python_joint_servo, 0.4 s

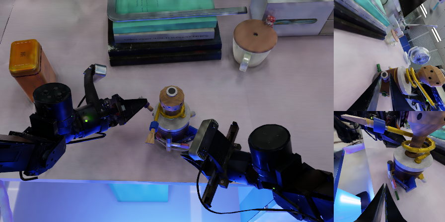R joints 37 83 22 32 -27 -14, 238 -34 64, 37 82 -45, 91 -41 0, 3. L joints -18 101 34 47 36 -44, 347 63 86, 49 -83 -28, -32 -47 82, 13. Camera 6 3 682, 48 1 -88, 0 -100 -1
right.servo_j([0.654, 1.447, 0.392, 0.563, -0.464, -0.243])
right.gripper.move(0.003)
left.servo_j([-0.309, 1.758, 0.592, 0.815, 0.636, -0.760])
left.gripper.move(0.013)

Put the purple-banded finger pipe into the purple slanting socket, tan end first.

right.gripper.move(0.002)
left.servo_j([-0.319, 1.763, 0.590, 0.827, 0.630, -0.763])
left.gripper.move(0.006)
